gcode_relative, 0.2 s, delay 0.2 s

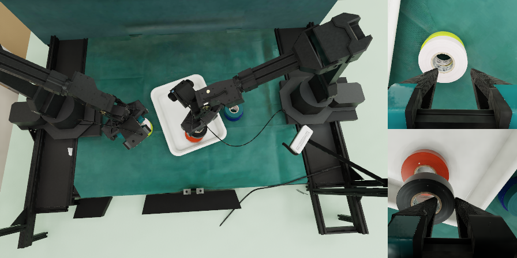R -90 -49 87, 0 -2 -100, 62 -79 1, 21. L -86 200 80, -2 -7 -100, -61 79 -4, 41. Camera -315 -11 807, 28 -1 -96, -6 -100 -1

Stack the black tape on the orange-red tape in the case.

T1 G91 G1 X0.0 Y0.8 Z1.1 A0.0 B0.0 C0.0 S0.0
T2 G91 G1 X0.2 Y0.2 Z-0.6 A0.0 B0.0 C0.0 S41.6
